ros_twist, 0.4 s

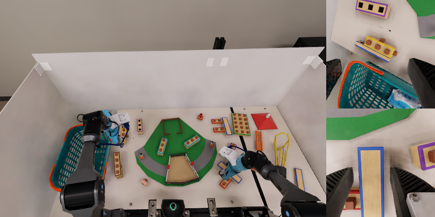R 216 -243 27, 19 17 -97, 66 -75 -1, 51. L 374 302 177, 38 -9 -92, -87 -37 -33, 92. Camera -80 70 905, 63 0 -78, -2 -100 -1

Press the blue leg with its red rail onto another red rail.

right_twist: {linear: {x: 0.000, y: 0.001, z: 0.000}, angular: {x: 0.00, y: -0.01, z: 0.00}}
right_gripper: {position: 0.009}
left_twist: {linear: {x: 0.000, y: 0.000, z: 0.000}, angular: {x: 0.00, y: 0.00, z: 0.00}}
left_gripper: {position: 0.092}
